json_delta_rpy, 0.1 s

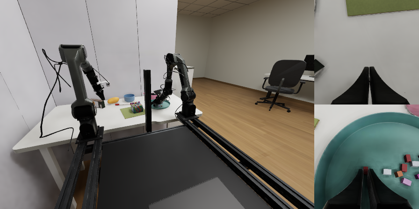R 321 -184 15, 65 24 -72, 35 -94 0, 6. L 315 238 135, -1 -26 -97, -100 -5 3, 0. Camera -613 165 442, 85 -34 -39, -37 -93 0

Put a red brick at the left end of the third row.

{"right": {"position": {"x": -2.1, "y": 5.4, "z": 17.4}, "rotation": {"roll": 1.7, "pitch": 1.5, "yaw": 0.4}, "grip": 0.02}}
